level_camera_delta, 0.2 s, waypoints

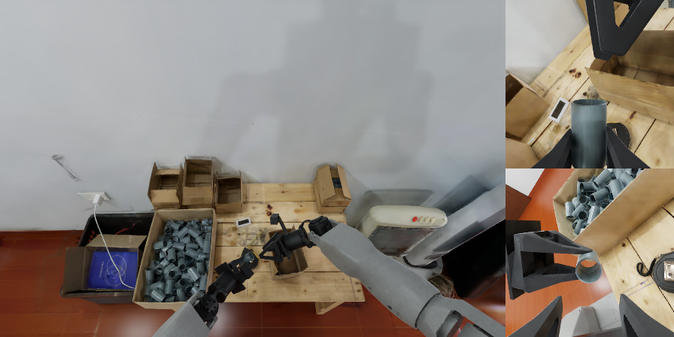R 46 847 280, -84 51 -16, 29 68 67, 46. L -23 880 259, 52 43 74, 63 40 -67, 26. Base. Camera 1084, 1 80 60, 100 -1 0

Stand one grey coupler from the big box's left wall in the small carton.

R500502498500500500501 L500500499499500500493 B499501500
